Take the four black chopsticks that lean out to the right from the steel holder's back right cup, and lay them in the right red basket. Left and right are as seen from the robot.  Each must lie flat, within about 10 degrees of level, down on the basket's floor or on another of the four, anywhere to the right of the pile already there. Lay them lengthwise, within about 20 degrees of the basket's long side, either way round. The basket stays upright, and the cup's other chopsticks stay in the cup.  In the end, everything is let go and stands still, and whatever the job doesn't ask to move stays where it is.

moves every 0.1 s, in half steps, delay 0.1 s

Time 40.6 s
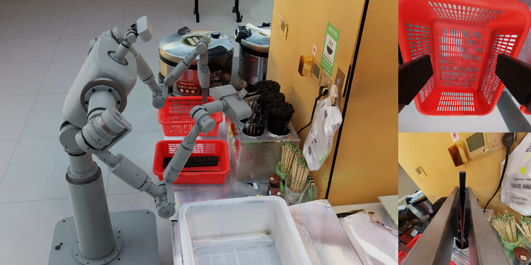C534 R561711625574521564552542426005e470773557 L509780748500600499514499401088e453768744

R399796599465492594496e486506516
R364802560452500596496e488504516
R346772515445508587496e490504515
R352718477446514571496e488504512
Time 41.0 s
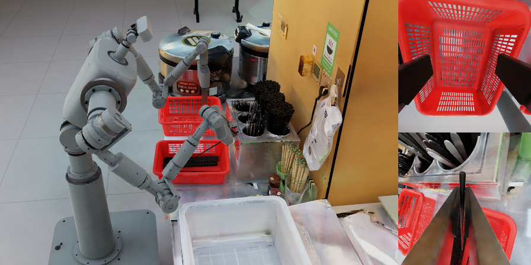C534 R538774641536579550520545413005e467775559 L509780748500600499514499401088e453768744

R378652461453514550496e491504509
R428584470468508528496e495502505
R474530486488504510496e499500504
R496504499
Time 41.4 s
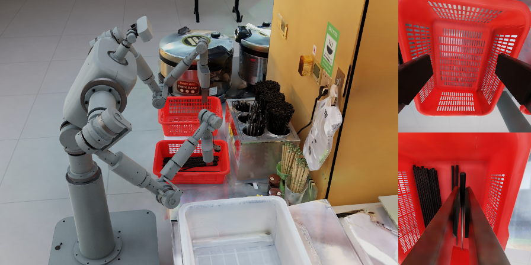C534 R516802635509597522502521402005e465775561 L509780748500600499514499401088e453768744

hold
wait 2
R499510506498498500506
R499520510494498499500
R498524512494500499500e478502529
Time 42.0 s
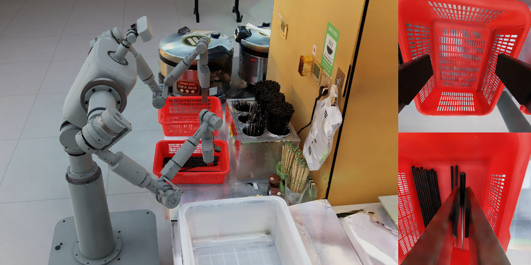C534 R517804635509597521501521402006e465775562 L509780748500600499514499401088e453768744

R499516508e472502530
R499518508498500502500
R507522507496500501500
R509524507496500501500
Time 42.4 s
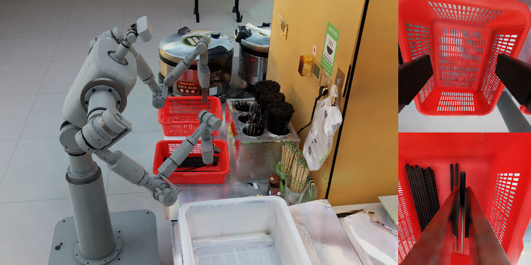C534 R517808637509598518500518402006e461775566 L509780748500600499514499401088e453768744

R505516505e485498522
R505516505496498501500e480498526
R503520506
R503518506498500500500
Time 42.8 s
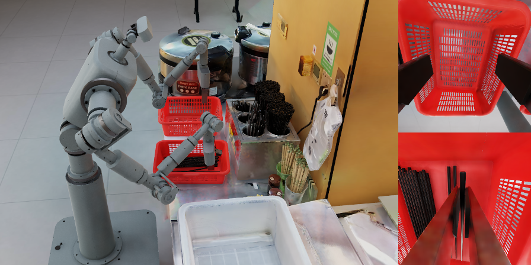C534 R518812639508598515501515401006e460775569 L509780748500600499514499401088e453768744

R503518505496500499500
R503516505
R504514503498500502500e488498516
R502514502e487498518
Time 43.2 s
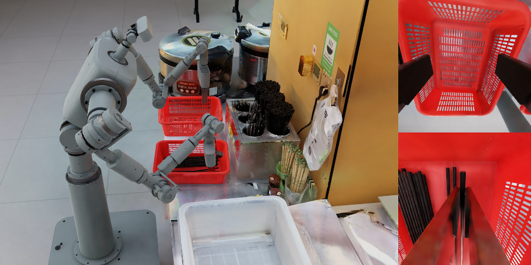C534 R520816639509599513501513401006e460775570 L509780748500600499514499401088e453768744

R501512504498500500500
R502512502
R502510502
R500508502498500502500
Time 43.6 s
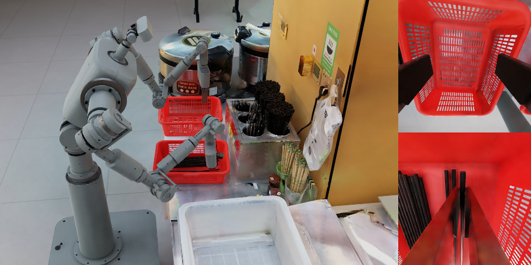C534 R520818640509599512501512401006e458774572 L509780748500600499514499401088e453768744

R500508502
R500508502e490498511
R500506500e488498512
R500506502498500500500
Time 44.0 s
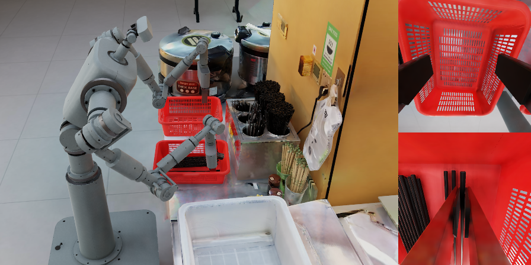C534 R521820640508599511501511401005e458774573 L509780748500600499514499401088e453768744

R500506502
R500504502
R500504500
R500506500
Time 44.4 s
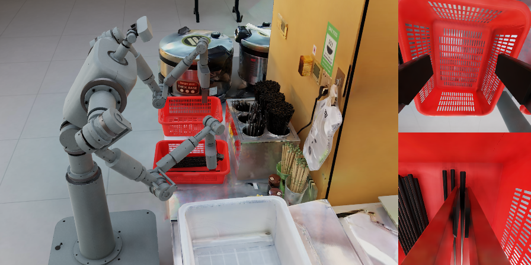C534 R521821640508599510501510400005e457774574 L509780748500600499514499401088e453768744

R502506500
R502504500
R500504502498500500500
R500504502
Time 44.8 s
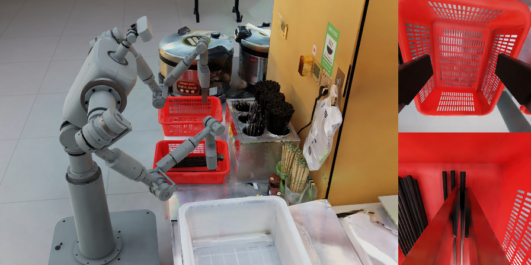C534 R521822640508599510501510400005e457774574 L509780748500600499514499401088e453768744

R500504500
R500506500
R500506500498500502500e494498511
Re494496511
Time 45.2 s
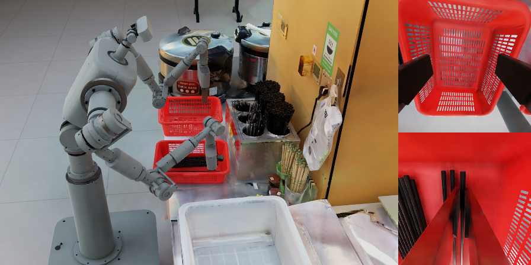C534 R521823640508599509501509400005e457774575 L509780748500600499514499401088e453768744

hold
hold
hold
hold
R500500500500500500514
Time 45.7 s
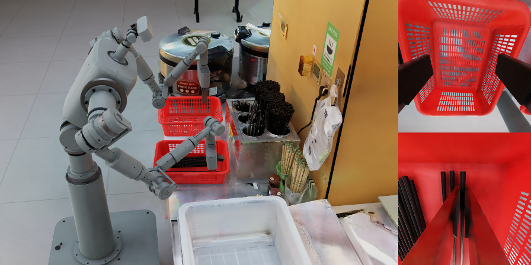C534 R521823640508599508501508400005e456773576 L509780748500600499514499401088e453768744

R500500502500500500513
hold
hold
hold
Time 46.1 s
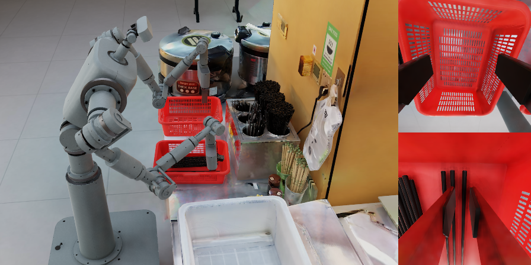C534 R521823641508599508501508400019e456774576 L509780748500600499514499401088e453768744

hold
R496476497503500496500
R495452495503500494500
R497454495510498483500
R500464498516496472500
R495466491516496470500
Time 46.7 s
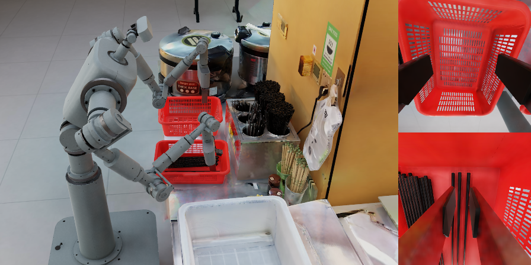C534 R520814641517597515503514401019e452776573 L509780748500600499514499401088e453768744

R497458492519496468500
R502454488519498468500
R504450486516498470500
R510444483516496470500
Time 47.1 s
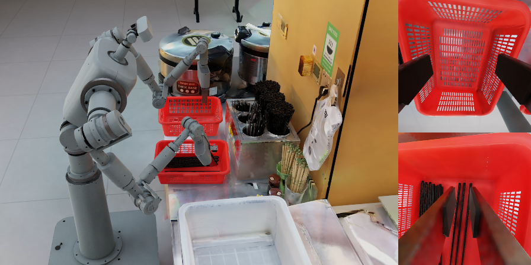C534 R521804639539588528510526404018e442783562 L509780748500600499514499401088e453768744

R515442480516496470500
R523438477517498468500
R532434476519498468500
R544430472518496470500
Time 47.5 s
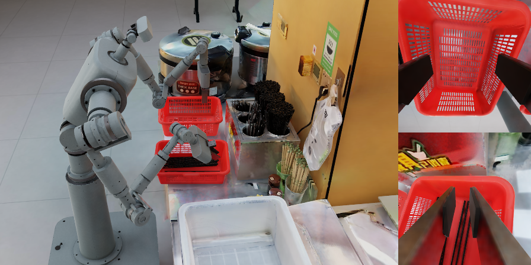C534 R525790636558571540520535409018e436786550 L509780748500600499514499401088e453768744

R555430467516496470500
R565428467516498470500
R571428468516498470500
R575430470514498472500
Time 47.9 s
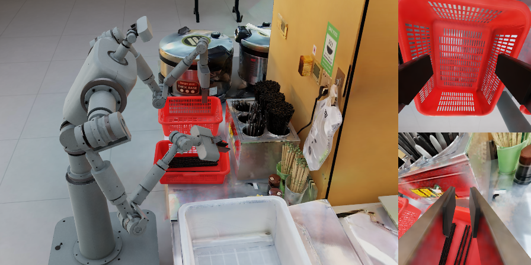C534 R537775630570550550531542415018e437787537 L509780748500600499514499401088e453768744

R579432471514498474500
R583434473514498476500
R583436471513498478500
R568446479511498481500e529492484
